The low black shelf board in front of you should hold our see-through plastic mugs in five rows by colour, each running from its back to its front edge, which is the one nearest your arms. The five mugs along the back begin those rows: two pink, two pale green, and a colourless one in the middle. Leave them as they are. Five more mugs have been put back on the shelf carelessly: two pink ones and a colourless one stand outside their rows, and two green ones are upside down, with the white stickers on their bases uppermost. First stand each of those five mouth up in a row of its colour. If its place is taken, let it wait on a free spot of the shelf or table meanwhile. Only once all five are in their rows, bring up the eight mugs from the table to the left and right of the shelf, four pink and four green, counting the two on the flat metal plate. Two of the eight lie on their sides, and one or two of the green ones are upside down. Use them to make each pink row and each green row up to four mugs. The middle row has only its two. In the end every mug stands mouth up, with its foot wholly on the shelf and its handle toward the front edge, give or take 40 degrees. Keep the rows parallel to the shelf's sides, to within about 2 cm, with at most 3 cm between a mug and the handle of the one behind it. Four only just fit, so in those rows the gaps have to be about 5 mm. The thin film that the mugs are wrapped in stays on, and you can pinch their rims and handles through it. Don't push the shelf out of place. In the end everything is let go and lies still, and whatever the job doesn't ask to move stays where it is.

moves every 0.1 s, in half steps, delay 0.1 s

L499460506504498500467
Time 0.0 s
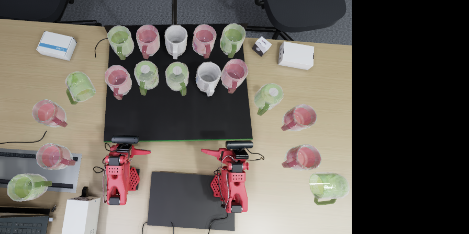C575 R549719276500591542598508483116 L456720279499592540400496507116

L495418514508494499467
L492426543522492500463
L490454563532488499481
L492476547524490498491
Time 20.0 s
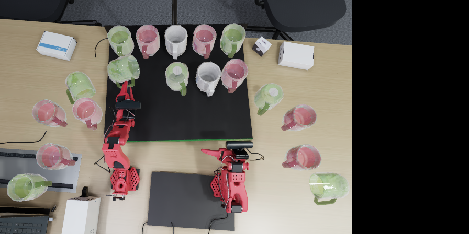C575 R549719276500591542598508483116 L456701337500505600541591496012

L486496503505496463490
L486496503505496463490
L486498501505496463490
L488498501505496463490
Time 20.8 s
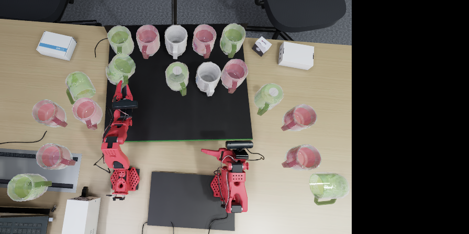C575 R549719276500591542598508483116 L451701338495503600581559502012

L486498501507496463490
L486498501507496463490
L486498501507496465490
L488500503507498463490
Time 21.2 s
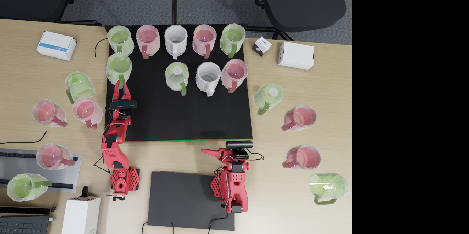C575 R549719276500591542598508483116 L449701338493502600595532506012

L488500503509498463490
L488514505507498465490
L487526507507498469490
L491528509505498484490
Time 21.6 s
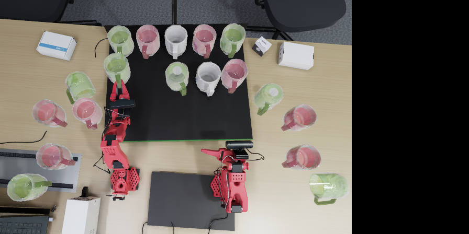C575 R549719276500591542598508483116 L447702339491500600599509509012

L495522509
L497518508
L496518504
L498514502
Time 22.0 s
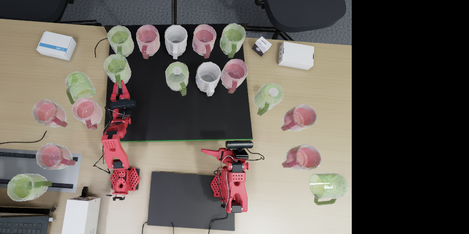C575 R549719276500591542598508483116 L446707341490498599599502510012

L498516502
L498520504
L498524504
L496526502
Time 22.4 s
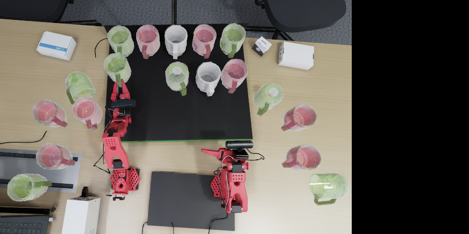C575 R549719276500591542598508483116 L446707342490495599599502510012

L496522500
L498520498494500499490
L498520496494500499490
L498520496492500499490
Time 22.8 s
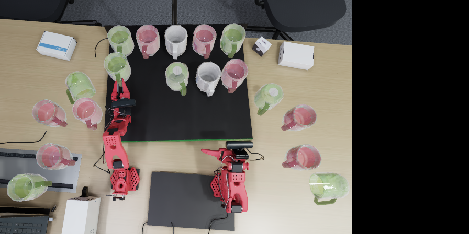C575 R549719276500591542598508483116 L446708342490493599599501510012

L498520496492500499490
L498520496492500499490
L498516496494500499490
L498514498
L500512498
L500510498
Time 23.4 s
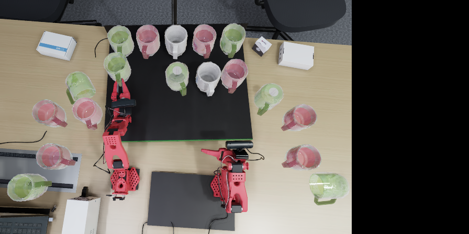C575 R549719276500591542598508483116 L446708343490493599599501510012

L500510498
L500508498
L500506498
L500506498
L500504500
L500504500
L500504498
L500504498
hold
L514502501500504500525
L526504502500508500525
L522500502500508500520
L513468509512504501505
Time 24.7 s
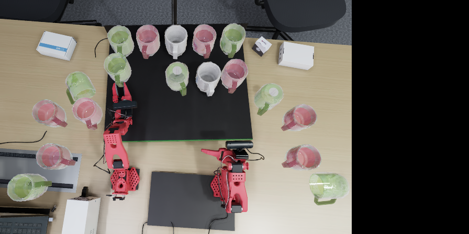C575 R549719276500591542598508483116 L447714341491501600600501509033

L507446487512502501500
L509426467512502501500
L500416456512500499500
L494420452510496499500
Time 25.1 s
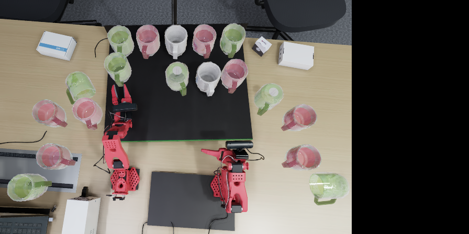C575 R549719276500591542598508483116 L448708336492502600600501508035

L476442452502490500500
L457462452494482499500
L465470465498486500500
L469468463500486500500
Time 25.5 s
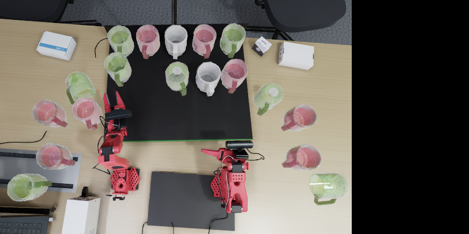C575 R549719276500591542598508483116 L442702326484510598599501516035

L462470453494482499500
L471470466498486498500
L475474464498486498500
L467472451496480496500
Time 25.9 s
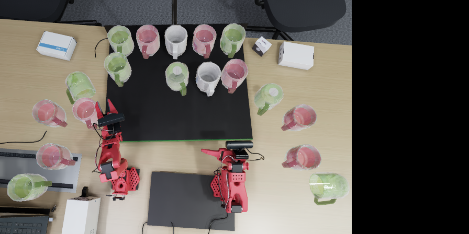C575 R549719276500591542598508483116 L435701317473521594596502528035

L477474464500486500500
L481476464500486500500
L475478448494480497500
L483476465500486500500
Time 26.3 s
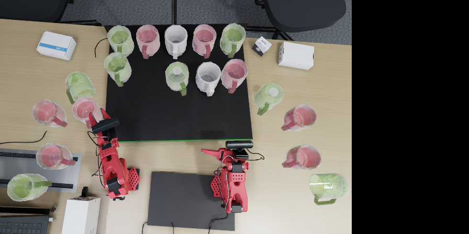C575 R549719276500591542598508483116 L430701307462533586592501540035

L489478471502488500500
L488482461500486498500
L489478463500486500500
L494478482504492504500
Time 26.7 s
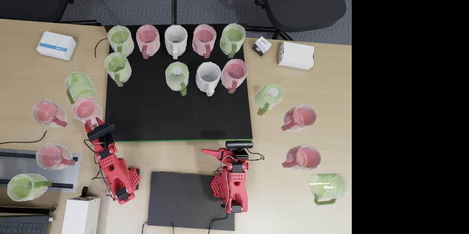C575 R549719276500591542598508483116 L427702300455541579587501549035

L497480488508494503505
L497484484508494503505
L497488484506494503500
L497486490506496503500
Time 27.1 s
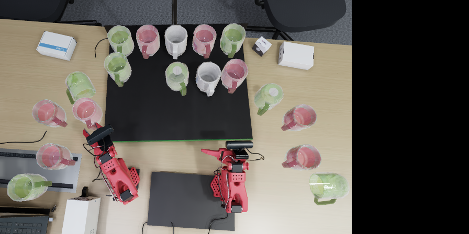C575 R549719276500591542598508483116 L426703294452547574584501554039

L497486492507496505500
L497486490507496505500
L497486490507496505500
L497484492509496505500
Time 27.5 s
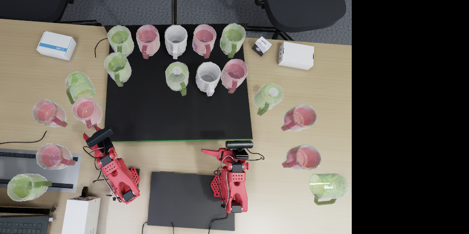C575 R549719276500591542598508483116 L426705292450550571582501557039

L498482496509498505500
L498480502511500507500
L498478504511500507500
L498478504511500509500
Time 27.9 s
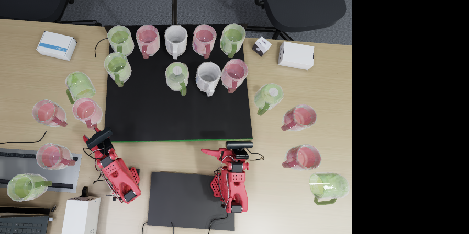C575 R549719276500591542598508483116 L426706290449551569581501559039

L498478504511500509500
L498478504511500507500
L498484504509500505500
L500488502506500503500
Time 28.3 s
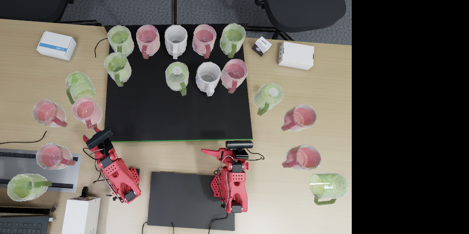C575 R549719276500591542598508483116 L426705290449550570581501559039

L500490502
L500494502
hold
hold
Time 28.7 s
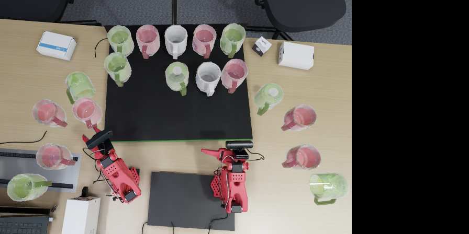C575 R549719276500591542598508483116 L425704290448547571581501559039

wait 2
L493510509
L486520519500500502500
L486532521
L486534519
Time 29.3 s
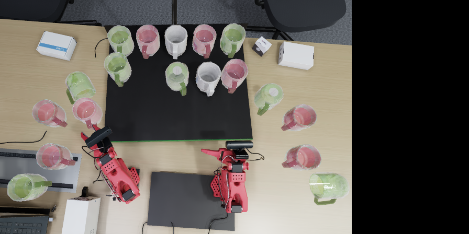C575 R549719276500591542598508483116 L423705293447544572581501559039

L486532519
L486532519
L493520511
L498504504
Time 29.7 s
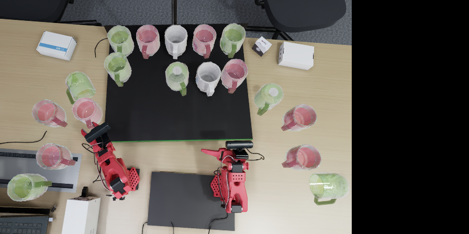C575 R549719276500591542598508483116 L421711297448547571581500559039

L489500493498494500460
L481500486498490500460
L487500489498492500472
L498504496498498500489
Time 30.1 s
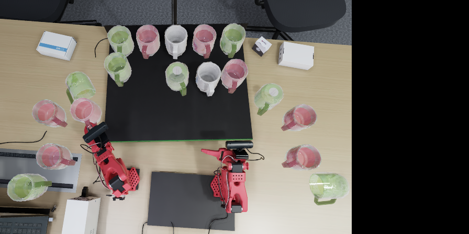C575 R549719276500591542598508483116 L418711296444546569578501562012

L500480500498500500489
L500456500498500500489
L498438500
L494428505505500506490
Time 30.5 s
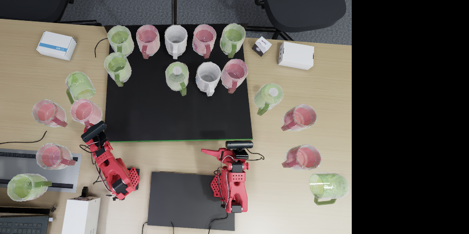C575 R549719276500591542598508483116 L419708295446552567578501562012

L494450505507500505490
L496476502507500505490
L498490500
L498492498
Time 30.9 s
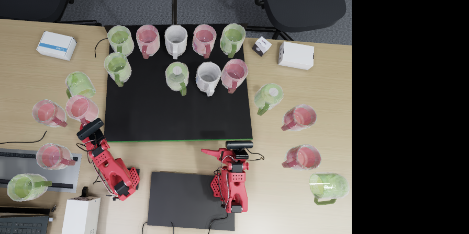C575 R549719276500591542598508483116 L418701296446550568578501562012

L498490500
L498492500
L500496500
L500494500
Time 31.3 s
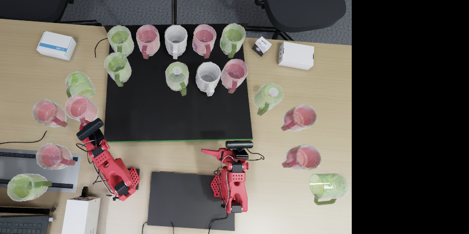C575 R549719276500591542598508483116 L418701296445549568578501563012

L500496500
hold
hold
L508458517500508500490
L513416535500516500490
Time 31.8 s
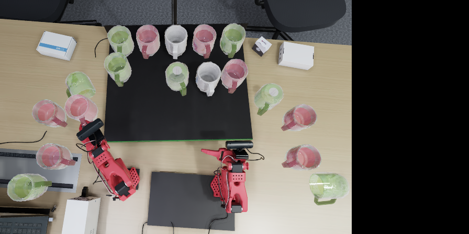C575 R549719276500591542598508483116 L418699296445549568578501562012

L521398556504524504490
L528412564502528502490
L541430573500532500490
L547440578500534500490
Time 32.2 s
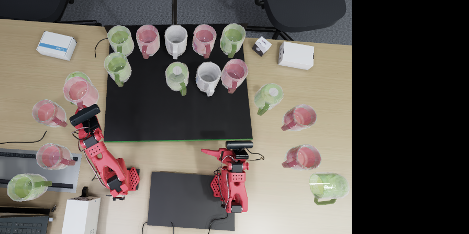C575 R549719276500591542598508483116 L423682307457548576587501549012

L550458570500532500490
L547470558500526500490
L547478552498524500490
L553484551500526500490
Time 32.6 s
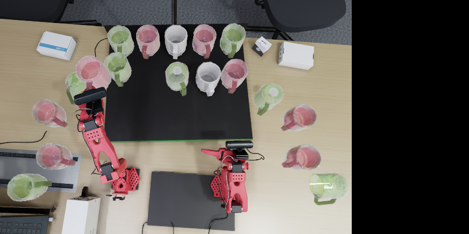C575 R549719276500591542598508483116 L433673321474549583595500530012

L557490549500526500490
L560496547498526500490
L562496543500524500490
L566498538500524500490
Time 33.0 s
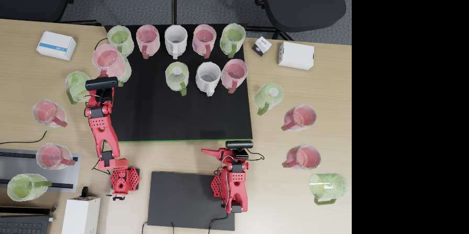C575 R549719276500591542598508483116 L444671331489549586599500513012

L566500536500524500490
L565508532500522500490
L567514530502522500490
L556514523500518500490
